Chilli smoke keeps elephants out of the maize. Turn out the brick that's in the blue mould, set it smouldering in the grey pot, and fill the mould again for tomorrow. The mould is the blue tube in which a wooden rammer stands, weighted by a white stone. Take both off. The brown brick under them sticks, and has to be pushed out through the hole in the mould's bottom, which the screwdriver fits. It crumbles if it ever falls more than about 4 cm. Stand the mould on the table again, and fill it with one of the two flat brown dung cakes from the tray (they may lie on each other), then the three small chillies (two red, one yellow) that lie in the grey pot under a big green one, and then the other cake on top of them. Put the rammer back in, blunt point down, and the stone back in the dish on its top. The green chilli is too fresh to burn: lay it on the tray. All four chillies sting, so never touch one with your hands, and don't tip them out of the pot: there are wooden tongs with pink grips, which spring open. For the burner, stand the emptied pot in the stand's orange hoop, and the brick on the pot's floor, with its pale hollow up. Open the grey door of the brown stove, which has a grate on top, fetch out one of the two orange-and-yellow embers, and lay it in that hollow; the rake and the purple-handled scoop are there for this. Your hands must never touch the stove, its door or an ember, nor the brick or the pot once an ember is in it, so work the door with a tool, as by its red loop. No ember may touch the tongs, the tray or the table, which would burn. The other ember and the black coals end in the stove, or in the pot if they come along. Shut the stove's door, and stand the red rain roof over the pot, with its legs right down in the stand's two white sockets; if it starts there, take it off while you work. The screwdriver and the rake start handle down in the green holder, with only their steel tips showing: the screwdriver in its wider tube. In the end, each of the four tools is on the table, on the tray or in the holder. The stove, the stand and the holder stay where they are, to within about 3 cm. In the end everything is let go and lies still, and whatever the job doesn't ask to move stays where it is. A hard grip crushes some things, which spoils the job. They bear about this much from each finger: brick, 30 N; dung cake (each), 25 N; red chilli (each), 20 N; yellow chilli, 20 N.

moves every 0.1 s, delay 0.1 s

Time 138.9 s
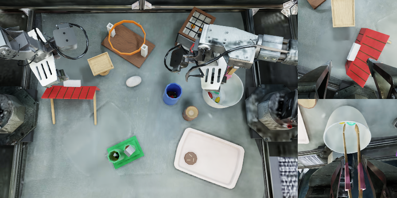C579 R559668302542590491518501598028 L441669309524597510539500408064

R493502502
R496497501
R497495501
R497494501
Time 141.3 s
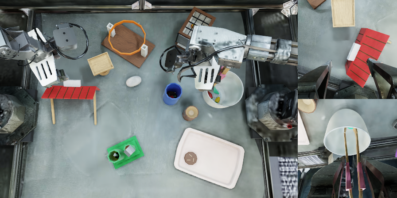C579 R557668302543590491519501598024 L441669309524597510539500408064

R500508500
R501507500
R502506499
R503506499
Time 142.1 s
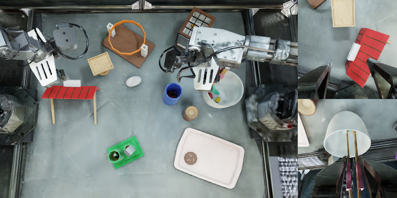C579 R557670302543590491519501598019 L441669309524597510539500408064

R501501500500500499482
R501501500500500499482
hold
hold
hold
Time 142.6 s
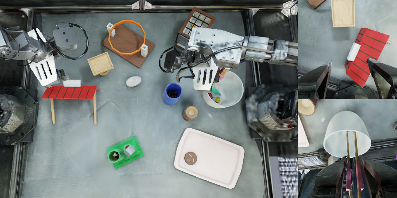C579 R557670302544589491519501598018 L441669309524597510539500408064

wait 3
R501496500
R501493500
R502488499
R501485499
R501477499
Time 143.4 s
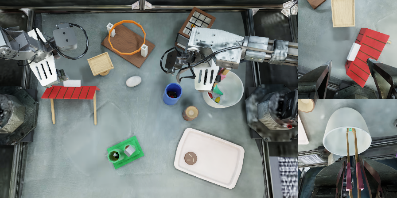C579 R559669302546588490520501598018 L441669309524597510539500408064

R500471499501499503490
R501465498501499503490
R502460497501500503490
R502457496500500503490
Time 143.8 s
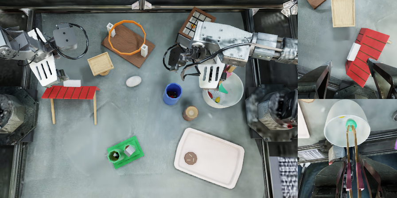C579 R560660301547588490520500598018 L441669309524597510539500408064

R502455496500499504490
R503455496501499503490
R503455495501499503490
R502469496500499503490
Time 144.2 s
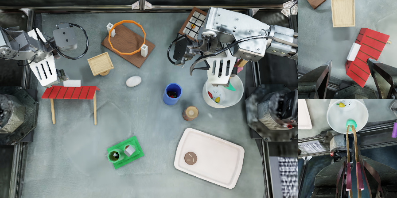C579 R562647300546588490520500598018 L441669309524597510539500408064

R500483498500500503490
R498492500500500503490
R498494500501500503490
R499494500500500503490
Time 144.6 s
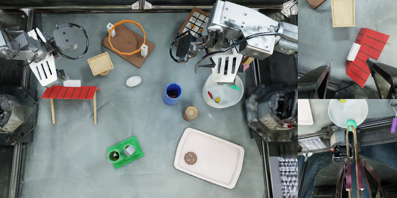C579 R562643300546588491519500598018 L441669309524597510539500408064

R499494500500500503490
R499496500
R500497500
hold
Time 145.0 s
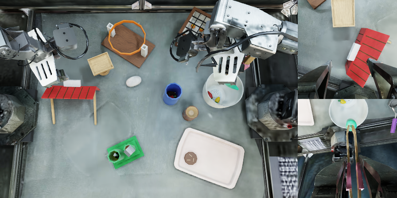C579 R562642300544589491519501598018 L441669309524597510539500408064

hold
hold
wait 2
R498499492500502499490
R497498484499504497490
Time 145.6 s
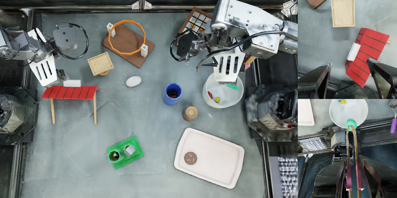C579 R562641299544589490521501598018 L441669309524597510539500408064

R495505471498506496490
R494515460497508494490
R493524454496509492490
R494530451495510491490
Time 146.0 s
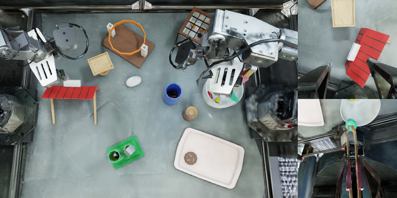C579 R560643287546587483532502595018 L441669309524597510539500408064

R494532450495510491490
R494532450495510491490
R495532450495510491490
R496532450496511491490
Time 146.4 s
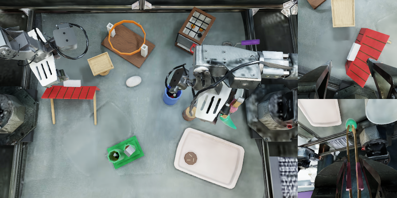C579 R558652273549583473544503590018 L441669309524597510539500408064

R496532450496511491490
R496532450496511491490
R496532454495509490490
R497531460495508490490
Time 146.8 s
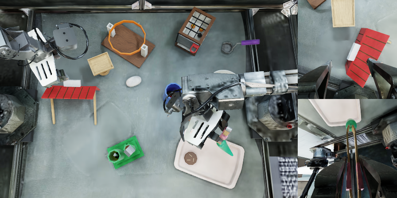C579 R555663254552576461558502581018 L441669309524597510539500408064

R498531473494506490490
R498530482494504490490
R500529492494502490490
R500528498494501491490
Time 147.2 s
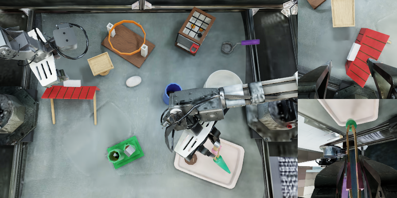C579 R553671247555570454563502578018 L441669309524597510539500408064

R502524501496500492490
R502521502497500494490
R504518501498500496490
R504516500498500497490
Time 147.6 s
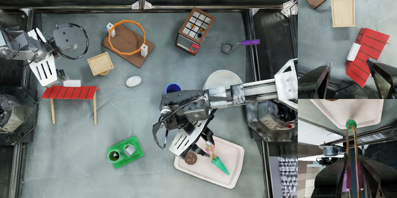C579 R552679247559564451563502578018 L441669309524597510539500408064

R505511500499501497490
R505507500
R505505500
R506504499
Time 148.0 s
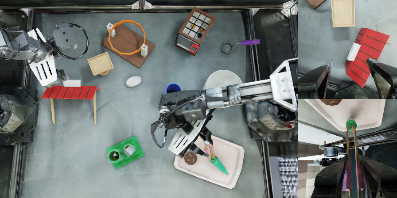C579 R552681247559564450563502577018 L441669309524597510539500408064

R506504499
R505504500
R504503499
R503501499
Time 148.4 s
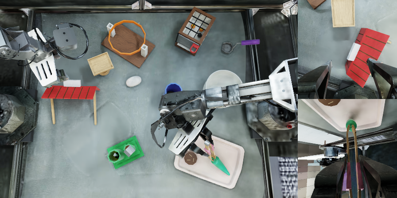C579 R552682247560563450564501577018 L441669309524597510539500408064

hold
hold
hold
hold
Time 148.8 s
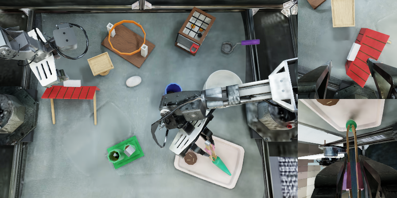C579 R553682247560562450564500577018 L441669309524597510539500408064

R500500500500499500514
R500500500500499500508
R500500500500500500505
hold
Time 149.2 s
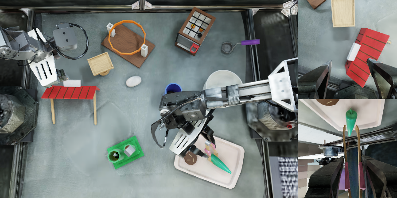C579 R553682247560562450564501577028 L441669309524597510539500408064

hold
hold
hold
hold
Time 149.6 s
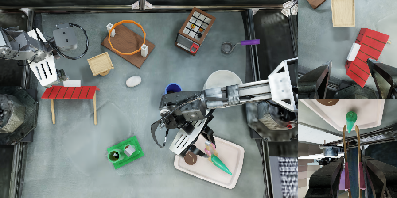C579 R553682247560562450564501577028 L441669309524597510539500408064

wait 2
R498488501
R497478503
R496462504502502501500
R495452505503504503500
R497445509505508504500
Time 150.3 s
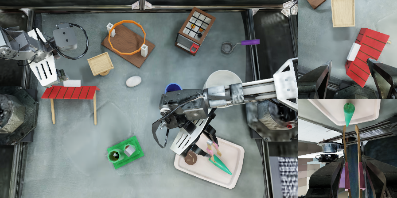C579 R553672248561562451564498577028 L441669309524597510539500408064

R499443512507511504500
R502453519510515505500
R504463524512517506500
R507477532515521507500
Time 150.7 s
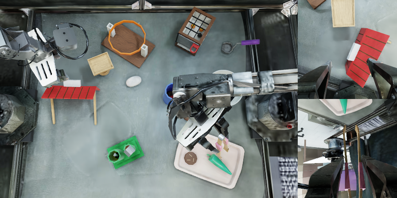C579 R554657252553568449574494567028 L441669309524597510539500408064

R511488538517524506500
R514496544518525506500
R515499547519526505500
R516501549519526505500
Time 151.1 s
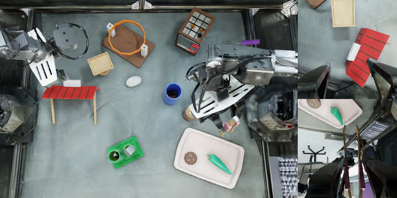C579 R558652265533582452590489543028 L441669309524597510539500408064

R516502550519526505500
R516503549519526505500
R515504548519527505500
R514507544518526504500
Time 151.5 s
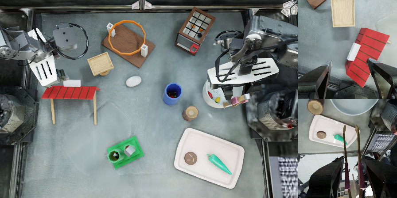C579 R564652284511594467599491506028 L441669309524597510539500408064

R513510543518526504500
R511519538518525504500
R510527534518525504500
R506521522512516502500
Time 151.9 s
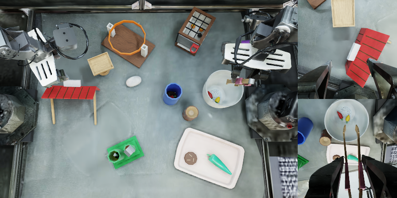C579 R569658297497599487597499474028 L441669309524597510539500408064

R502511512506507500500
R500505506502503499500
R500503504
R499503504
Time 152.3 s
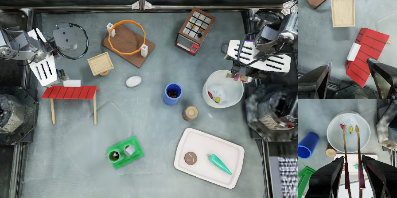C579 R569660299496600491595502469028 L441669309524597510539500408064

R500503504
R499502503
R500502502
hold
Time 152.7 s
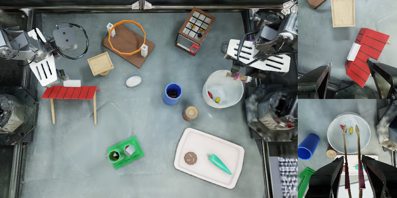C579 R569660300496600492595501468028 L441669309524597510539500408064

hold
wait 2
R499509491494503503500
R497518482488505506500
R496524478485506508500
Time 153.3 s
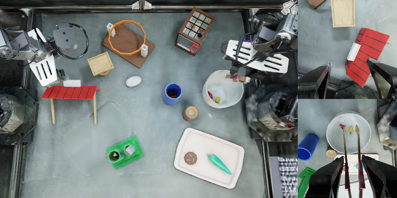C579 R569663297494599486593501464028 L441669309524597510539500408064

R497527477485506508500
R497530482489504507500
R498534487492503505500
R498535492496501504500
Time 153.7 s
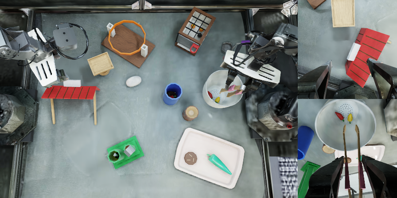C579 R568673292486595473591502459028 L441669309524597510539500408064

R498536496498501502500
R499531498
R499527498
R500521498
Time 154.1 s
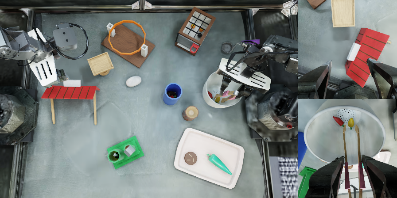C579 R568686291483594471590503457028 L441669309524597510539500408064

R500518498
R500510499
R499504499
R500501498
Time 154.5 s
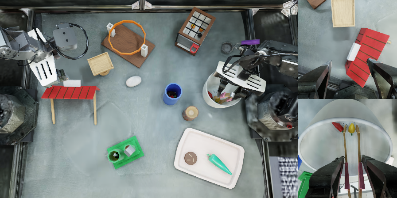C579 R568690291483594471590503457028 L441669309524597510539500408064

hold
R500501498499499500472
R500501498499499500472
R500501499499499500478
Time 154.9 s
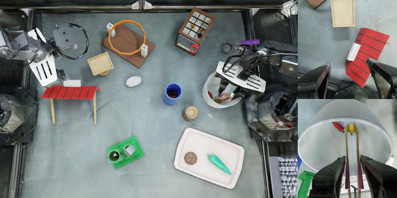C579 R568690291483594471590503457022 L441669309524597510539500408064

R501501499499500500478
R500501499500500500478
hold
hold
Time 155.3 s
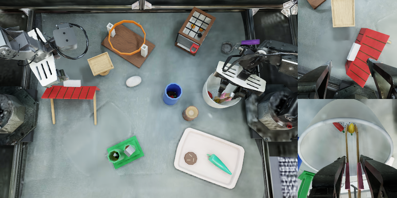C579 R568690291483594471590503457022 L441669309524597510539500408064

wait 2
R500487500
R500474500
R499459502
R496448505
R494441506
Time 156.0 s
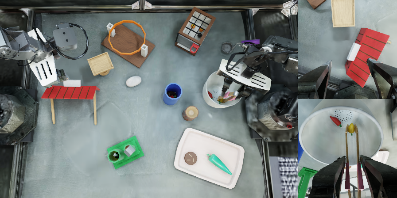C579 R569680290485594470591501458022 L441669309524597510539500408064

R493438506501502502490
R485443507501506501490
R477448508501510501490
R463460507502515502490
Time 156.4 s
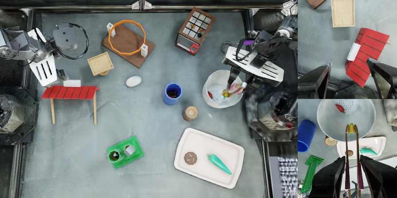C579 R566664291484594470589501453022 L441669309524597510539500408064

R453470506502518502490
R446485505502520502490
R443496506502522502490
R444508506502522503490
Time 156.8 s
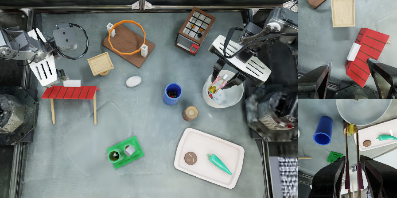C579 R548658293478594476572499430022 L441669309524597510539500408064

R445516505502521503490
R464509504502513503490
R482498502502505503490
R493492502502501503490
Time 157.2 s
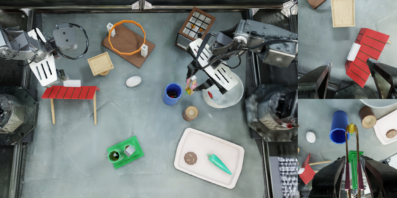C579 R536664294474594481558500419022 L441669309524597510539500408064

R495491502501500503490
R495490501501500503490
R496491501
R497493501
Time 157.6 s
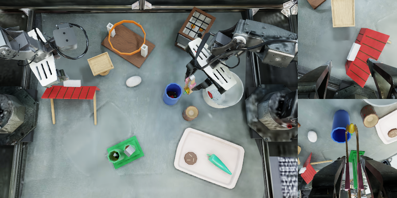C579 R535663294473594481558501418022 L441669309524597510539500408064

R498495500
R499495500
R500497500
hold
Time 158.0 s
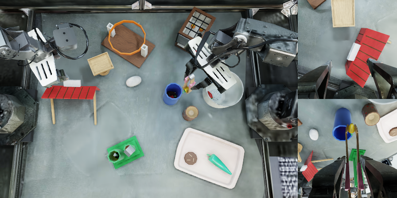C579 R534662294471594482558502418022 L441669309524597510539500408064

hold
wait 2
R491501500
R482503501
R478506500
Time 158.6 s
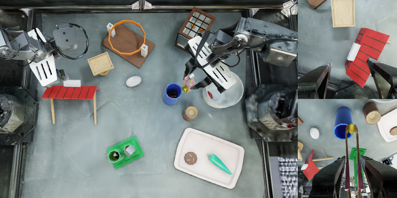C579 R533661295470594482558503418022 L441669309524597510539500408064

R478507500
R483508501
R488509501
R493511501
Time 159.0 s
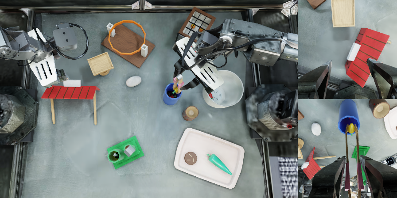C579 R526663295471594482558502419022 L441669309524597510539500408064

R496514500
R499518500
R502524499
R503530498
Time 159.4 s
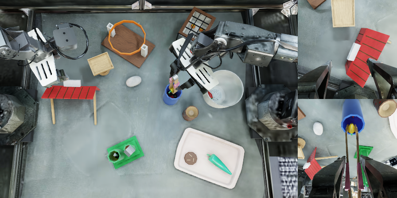C579 R524666295469593483557504418022 L441669309524597510539500408064

R503532499
R503533499
R503533500
R502532500
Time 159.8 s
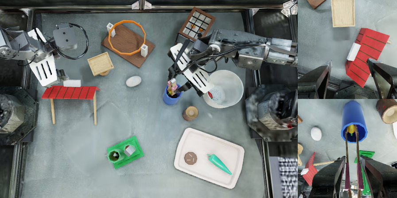C579 R523675295469594483557504418022 L441669309524597510539500408064

R502531502
R503522501
R504514501
R505509501
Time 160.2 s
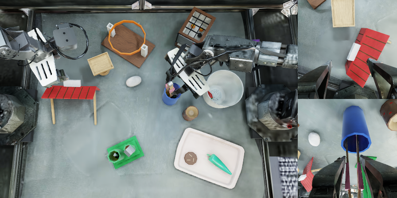C579 R523681295469594482558504418022 L441669309524597510539500408064

R505508501
R505508501
R505508501
R504506500
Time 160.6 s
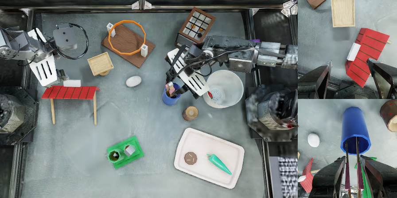C579 R523682295470594482558503419022 L441669309524597510539500408064

R503503501
hold
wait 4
R500500500500500500514
hold
